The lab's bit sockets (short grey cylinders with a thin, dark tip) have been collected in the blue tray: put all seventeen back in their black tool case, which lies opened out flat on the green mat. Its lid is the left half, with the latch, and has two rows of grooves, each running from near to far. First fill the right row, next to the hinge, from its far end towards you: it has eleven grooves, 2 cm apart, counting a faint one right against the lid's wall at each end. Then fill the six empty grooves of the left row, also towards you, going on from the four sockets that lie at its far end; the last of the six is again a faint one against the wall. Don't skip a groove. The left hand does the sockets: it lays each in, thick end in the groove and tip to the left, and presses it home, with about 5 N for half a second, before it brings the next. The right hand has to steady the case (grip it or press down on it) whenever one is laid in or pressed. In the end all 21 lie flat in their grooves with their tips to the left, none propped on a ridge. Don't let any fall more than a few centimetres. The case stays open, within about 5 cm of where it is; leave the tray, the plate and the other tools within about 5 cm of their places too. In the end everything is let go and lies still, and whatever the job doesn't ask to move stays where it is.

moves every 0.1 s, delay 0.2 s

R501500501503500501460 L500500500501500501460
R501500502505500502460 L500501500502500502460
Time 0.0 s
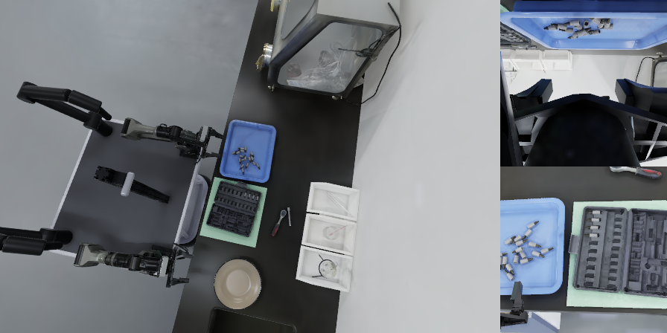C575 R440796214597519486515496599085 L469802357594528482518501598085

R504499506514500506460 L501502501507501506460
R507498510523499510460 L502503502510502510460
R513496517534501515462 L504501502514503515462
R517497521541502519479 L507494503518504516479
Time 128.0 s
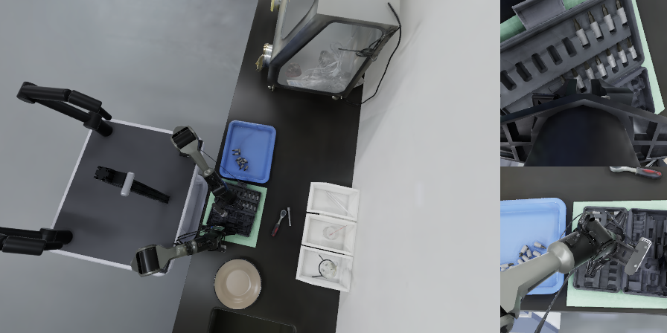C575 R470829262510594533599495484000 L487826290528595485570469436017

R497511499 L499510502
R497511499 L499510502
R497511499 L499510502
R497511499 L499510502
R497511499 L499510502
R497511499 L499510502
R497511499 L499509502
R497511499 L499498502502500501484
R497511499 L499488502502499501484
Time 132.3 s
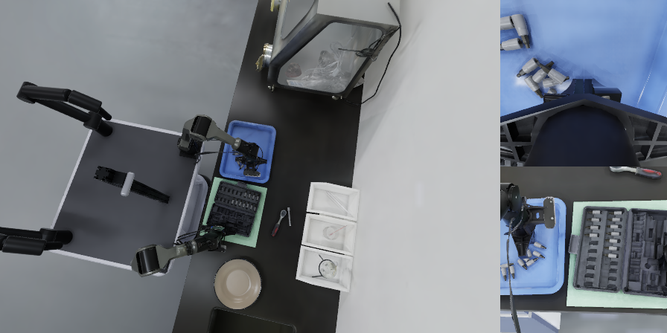C575 R470829262510594534599495484000 L506832342500600500600500493000

R497511499 L482502501501500501500
R497511499 L480503501
R497511499 L479504501
R497511499 L478504500
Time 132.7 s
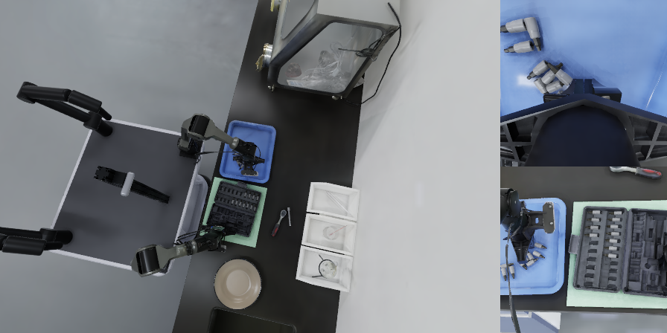C575 R470829262510594534599495484000 L502832343499600500600501493000

R497511499 L478505500
R497511499 L477505500501500502500
R497511499 L477506500
R497511499 L477506500
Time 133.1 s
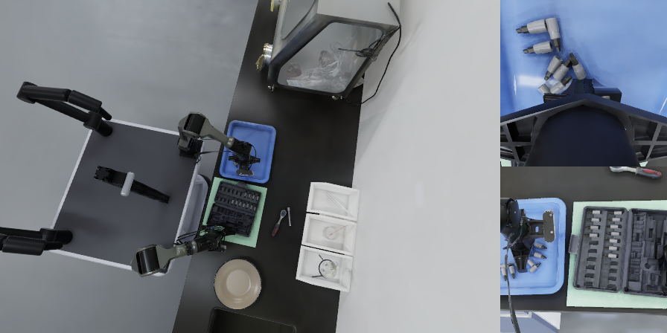C575 R470829262510594534599495484000 L496832344499600500600501493000

R497511499 L481506500
R497511499 L485506500
R497511499 L490505501
R496511499 L492505503
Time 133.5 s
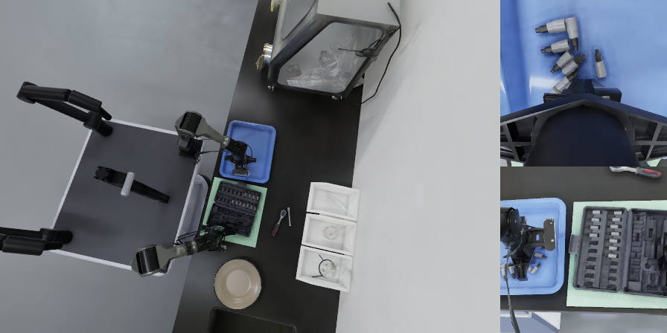C575 R470829262510594534599495484000 L492832344499600500600501493000

R496511499 L493505508
R497511499 L494505513
R497511499 L495506518
R497511499 L496506522
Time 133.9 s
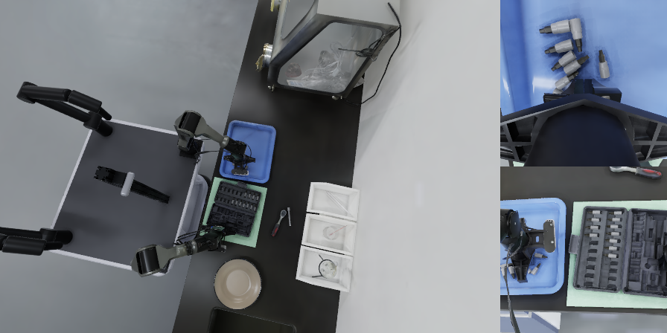C575 R470829262510594534599495484000 L491832345499600500600501493000

R497511499 L497506524
R497511499 L497506525
R496511499 L497506525
R497511499 L496506525
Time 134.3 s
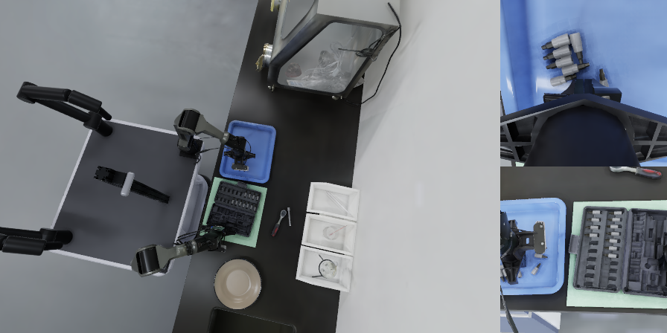C575 R470829262510594534599495484000 L491832351498600500600502494000

R497511499 L496506525
R497511499 L496506525
R497511499 L497505525
R497511499 L497506525
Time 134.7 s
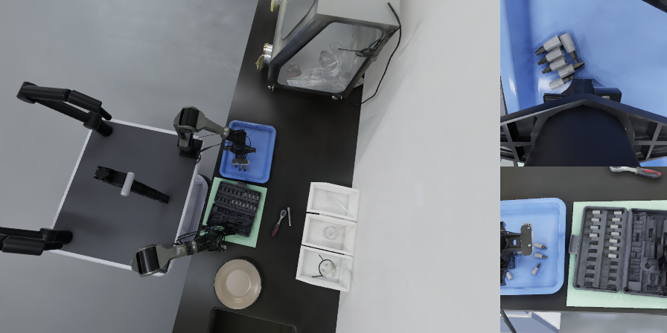C575 R470829262510594534599495484000 L491832359498600500600502494000

R497511499 L497506525
R497511499 L497505525
R497511499 L498505522
R497511499 L498505520
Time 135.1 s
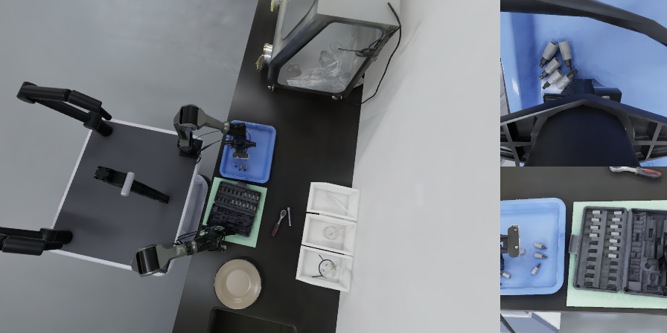C575 R470829262510594534599495484000 L492832366499600499600501494000

R497511499 L498506514
R497511499 L498505510
R497511499 L498505505
R497511499 L499505503
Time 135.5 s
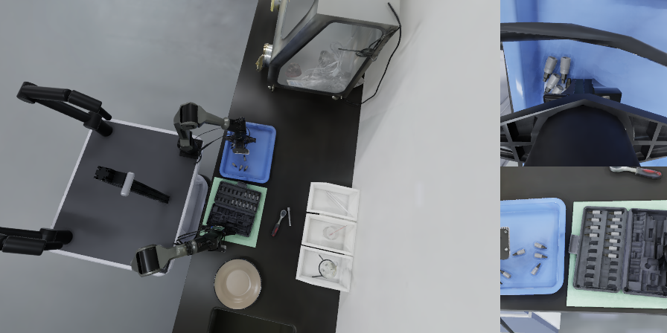C575 R470829262510594534599495484000 L492832371499600499600501494000

R497511499 L500493503501501500500
R497511499 L502481503501501498500
R497511499 L496468495501504493500
R497511499 L490459487502507488500
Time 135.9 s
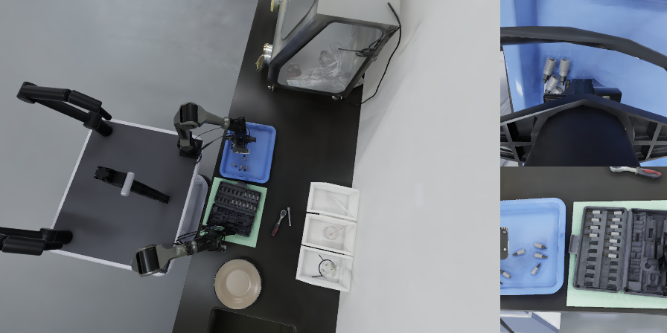C575 R470829262510594534599495484000 L492831372500600499600500494000

R496511499 L477469468502516489500
R497511499 L466484451501524493500
R497511499 L459497440501530496500
R497511499 L458502437501534497500
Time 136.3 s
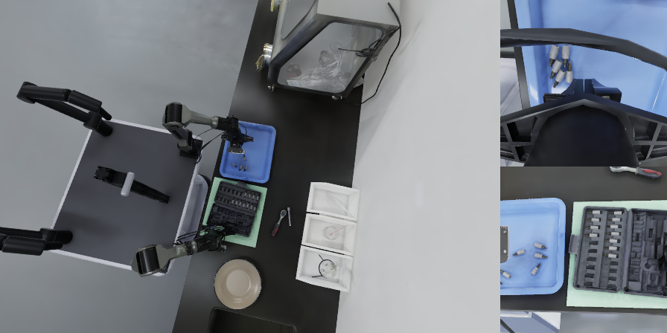C575 R470829262510594534599495484000 L489819366512599500598488484000

R497511499 L459503437501536497500
R497511499 L462503439500537496500
R497511499 L472503453500529496500
R497511499 L481503467500521497500
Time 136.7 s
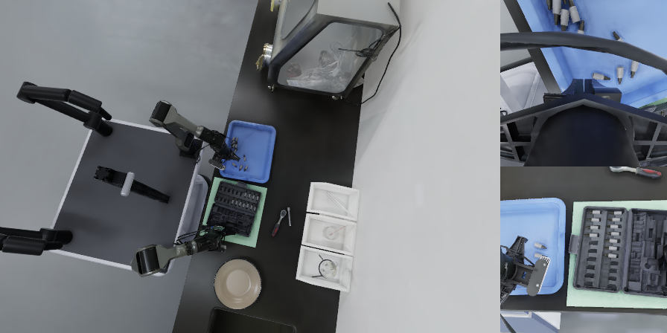C575 R470829262510594534599495484000 L474818345514599495584486447000

R497511499 L492503482500511498500
R497511499 L498503492500505498500
R497511499 L501504497
R497511499 L502504498
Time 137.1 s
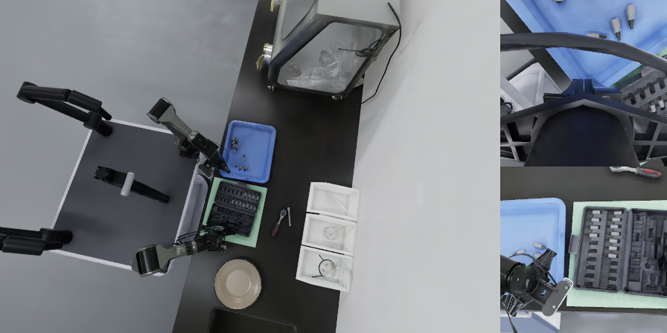C575 R470829262510594534599495484000 L468818335514599491570484431000

R497511499 L502504498
R497511499 L502504498
R497511499 L501503498
R497511499 L501503499
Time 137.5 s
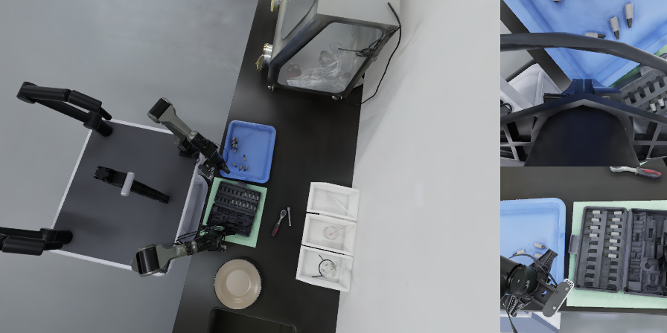C575 R470829262510594534599495484000 L468818335515598491569483430000

R497511499 L500502500
R497511499 L500502500
R497511499
R497511499
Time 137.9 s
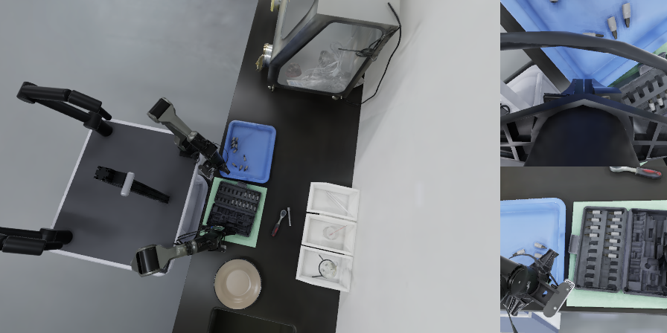C575 R470829262510594534599495484000 L468819334516598490568482429000

R497511499
R497511499
R497511499
R497511499 L510499505500491501500
R497511499 L519499510499483502500
R497511499 L540497519497467503521
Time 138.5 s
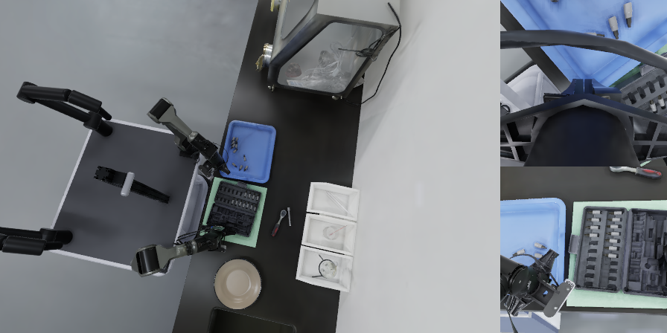C575 R470829262510594534599495484000 L468819334515598491570483430000

R497511499 L555496527496455503521
R497511499 L563502532496450505514
R497511499 L564508533496449506500
R497511499 L552511527497460506500
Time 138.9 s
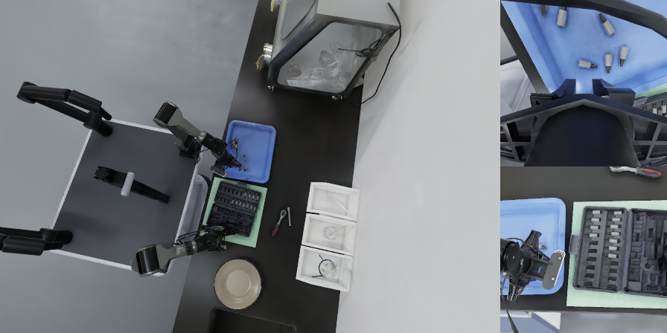C575 R470829262510594534599495484000 L484820342515599496593485466021

R497511499 L539511521497470505500
R497511499 L520504512498483503500
R496511499 L508497506498491501500
R497511499 L502492502498496500500
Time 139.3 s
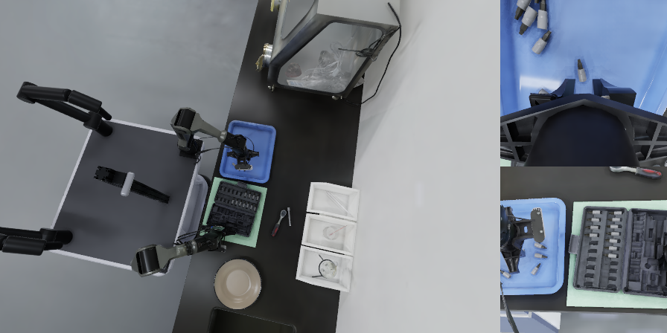C575 R470829262510594534599495484000 L499826349510599499599490501021

R497511499 L500491501498498499500
R497511499 L500491500
R497511499 L500491500
R497511499 L499492500
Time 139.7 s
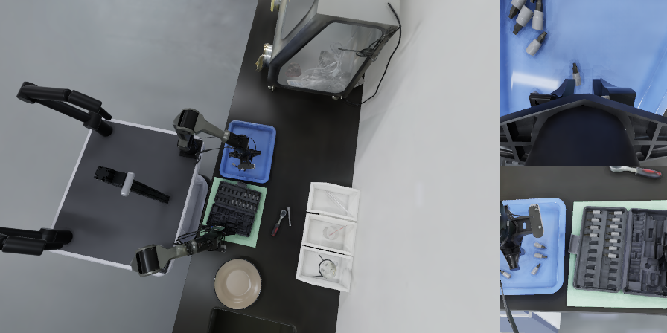C575 R470829262510594534599495484000 L500827349509600499599491505021

R496511499 L500492500
R497511499 L500494500
R497511499 L500497500
R497511499
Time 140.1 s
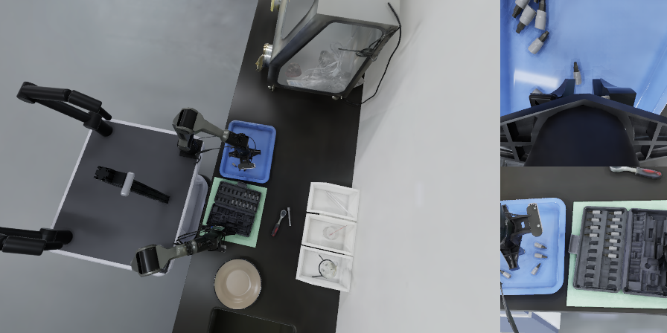C575 R470829262510594534599495484000 L500825349509600498599491507021

R497511499
R497511499
R497511499
R497511499 L499506500501500502500
R496511499 L498511501501500504500
R497511499 L496517501502500506500
R497511499 L494522502502500508500
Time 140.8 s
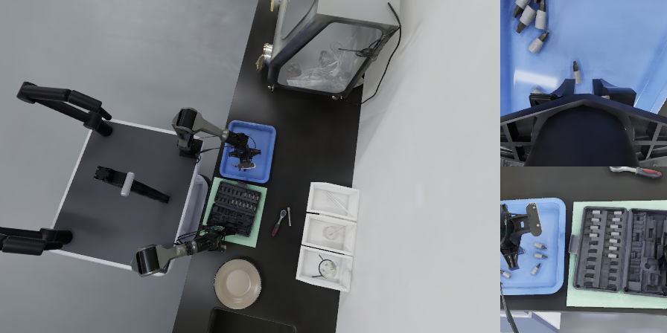C575 R470829262510594534599495484000 L500825349509600498599491507021

R497511499 L494522502502500508500
R497511499 L494520502502500507500
R497511499 L495516501502500506500
R497511499 L496513501501500505500
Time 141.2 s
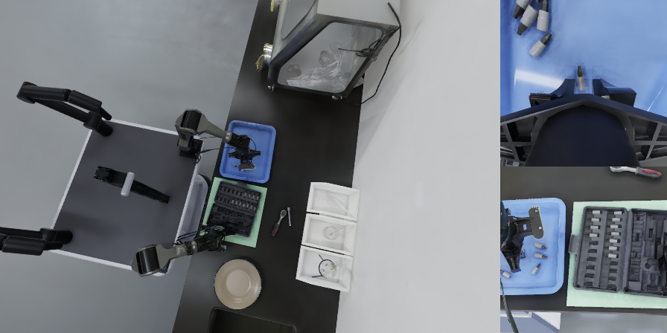C575 R470829262510594534599495484000 L498831350502600499600498507021

R497511499 L497509501501500503500
R497511499 L498507501
R497511499 L498507501501500503487
R497511499 L498507501501500502487
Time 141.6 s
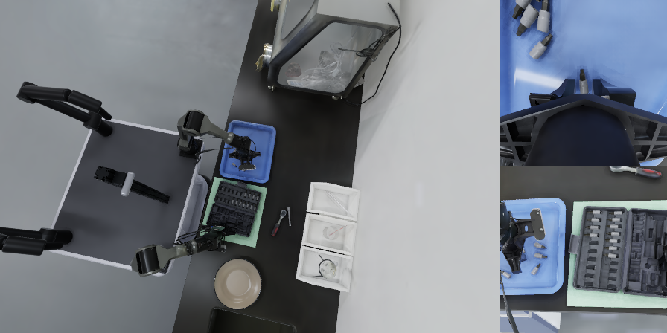C575 R470829262510594534599495484000 L498832350500600500600500507021

R497511499 L498507501501500502494
R497511499 L497507501
R496511499 L497506501
R497511499 L497506501
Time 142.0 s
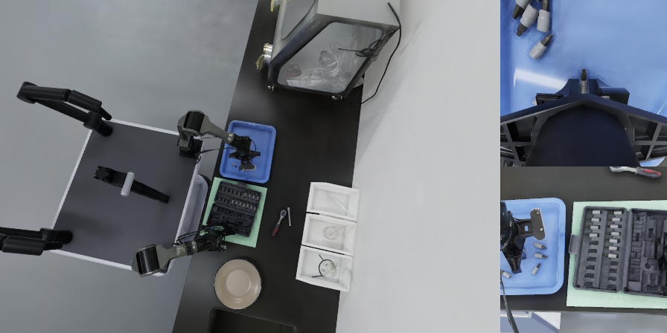C575 R470829262510594534599495484000 L498832350500600500600500507011

R497511499 L497506501
R497511499 L497506501
R497511499 L497506501
R497511499 L497506501
R497511499 L497496501
R497511499 L497485501
R497511499 L495472494500501498500
R497511499 L494462486498503492500
R497511499 L487463464497508491500
R497511499 L480470445497512493500
R497511499 L472483430498515498500
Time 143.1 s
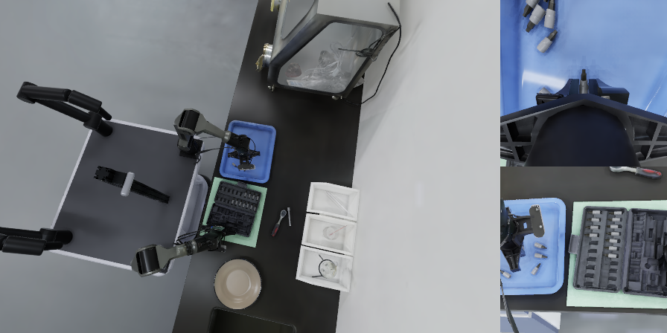C575 R470829262510594534599495484000 L497825347504600499600496505011

R497511499 L469491423499515500500
R497511499 L471493420498514500500
R497511499 L472495419498513500500
R497511499 L473504423500511502500
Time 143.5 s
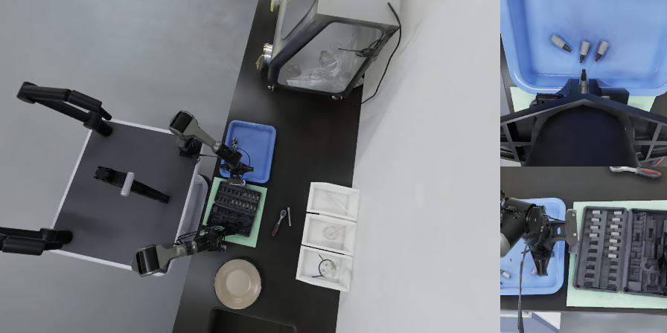C575 R470829262510594534599495484000 L488819321507600495598492485011

R497511499 L473511426501509503500
R497511499 L480513445501505503500
R497511499 L486512463501503502500
R497511499 L492505482
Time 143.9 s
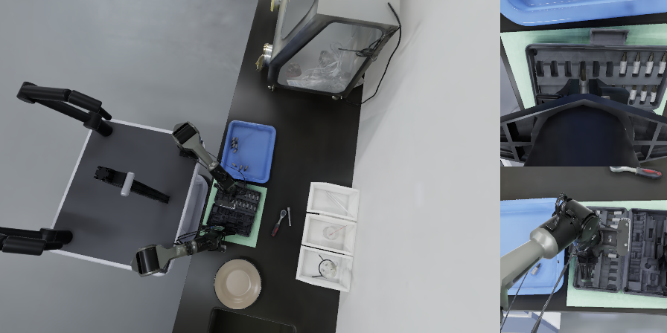C575 R470829262510594534599495484000 L481822299505600495596494473011

R497511499 L496499492
R497511499 L498495496
R497511499 L499494496
R496511499 L498494497
